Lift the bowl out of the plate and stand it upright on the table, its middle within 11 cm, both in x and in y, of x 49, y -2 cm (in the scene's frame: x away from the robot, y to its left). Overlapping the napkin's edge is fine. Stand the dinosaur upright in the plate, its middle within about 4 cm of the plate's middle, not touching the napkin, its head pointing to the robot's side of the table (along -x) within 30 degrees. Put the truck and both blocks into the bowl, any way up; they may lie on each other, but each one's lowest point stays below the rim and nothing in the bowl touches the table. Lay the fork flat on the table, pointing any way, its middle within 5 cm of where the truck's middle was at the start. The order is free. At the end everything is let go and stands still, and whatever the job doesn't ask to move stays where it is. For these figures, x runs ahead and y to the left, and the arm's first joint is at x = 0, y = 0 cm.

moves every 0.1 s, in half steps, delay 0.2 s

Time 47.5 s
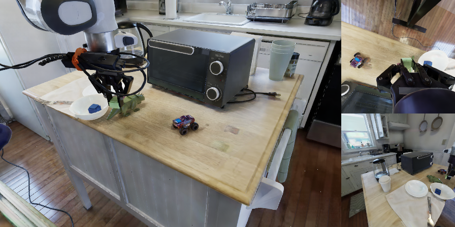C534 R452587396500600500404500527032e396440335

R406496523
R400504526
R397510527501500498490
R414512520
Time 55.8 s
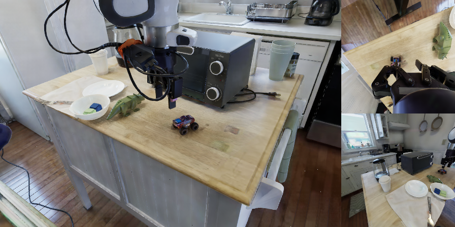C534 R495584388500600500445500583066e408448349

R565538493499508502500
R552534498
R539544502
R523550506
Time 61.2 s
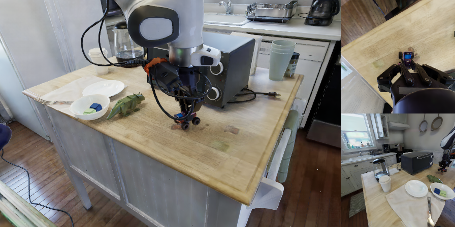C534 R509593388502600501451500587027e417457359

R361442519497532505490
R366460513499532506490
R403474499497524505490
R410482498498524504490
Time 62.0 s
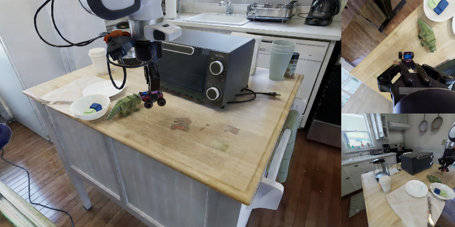C534 R482581396500600500475500597027e402445346

R416490510500524500490
R406490514498528499490
R423492509501522498490
R420492511501522498490
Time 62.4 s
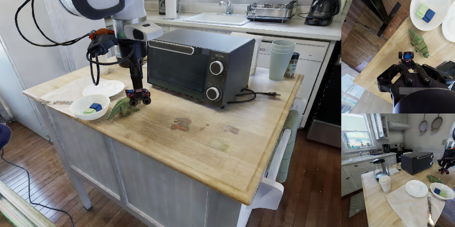C534 R471581399499600500486500599027e399442342

R415492511501524498490
R403492515500528500490
R422492510500522500490
R420494511500522500490
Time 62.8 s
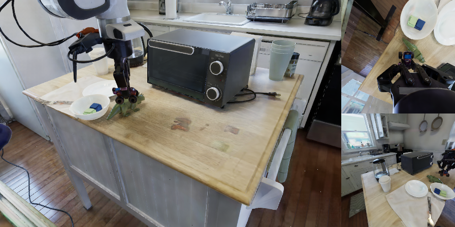C534 R461580402500600500497500600027e396441337

R417498512501524498490
R407500516501526498490
R399506519500528500490
R397508518500530500490
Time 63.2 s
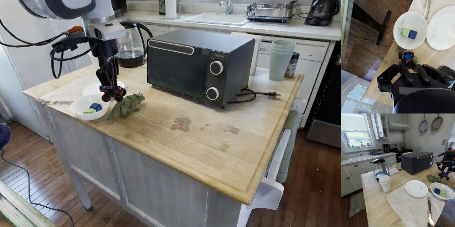C534 R449580406499600500508500600027e394440334

R414508513498526499490
R425516509499520497490
R438520506499516497490
R446522503499514497490
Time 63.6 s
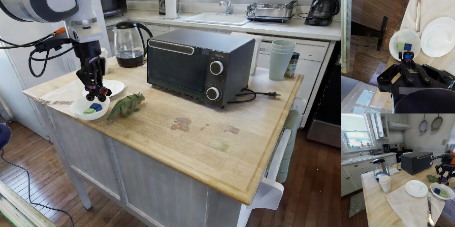C534 R436582410499600500520500598027e392439333

R461516498498510499490
R473522496498508499490
R482526496
R484532497
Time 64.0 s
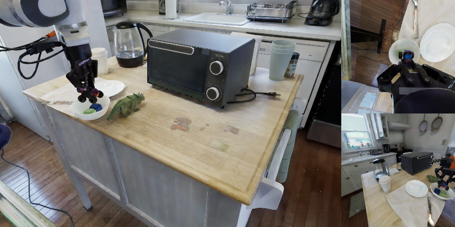C534 R429584412499600501525499597027e391439334

R483532499
R484530501
R487528500
R489528499
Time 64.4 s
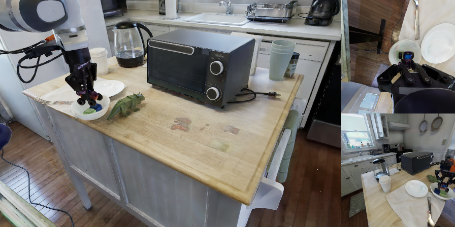C534 R427587411500600501525499597027e391440336

R490528498
R492524498
R492520498
R492514498
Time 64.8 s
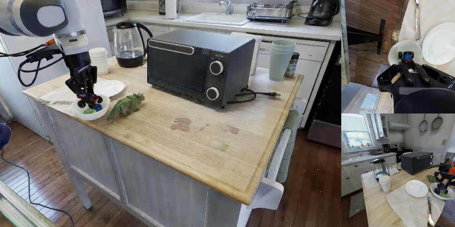C534 R427590412500600501527499596027e391440339

R492510498
R492508498
R492506498
R492506498
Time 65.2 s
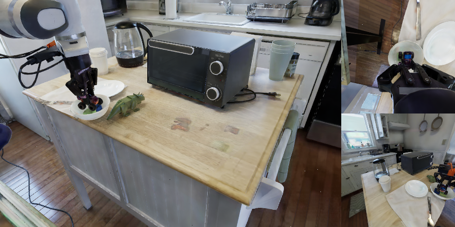C534 R427591412500600501527499596027e391441341

R494506499497500501534
R495506497497500501535
R496506498497500501534
R496506498497500501527
R496506498497500501517
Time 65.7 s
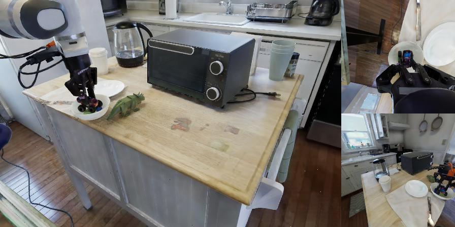C534 R426591412500600501527500596040e391441341

R496506498497500501507
R496506498
R497504497
hold
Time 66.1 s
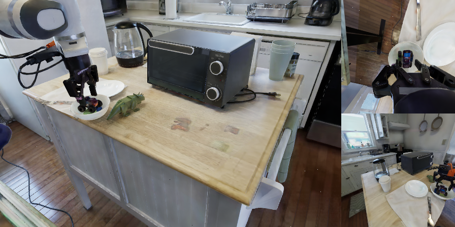C534 R426591412500600500527500596062e391441341

hold
hold
hold
hold
hold
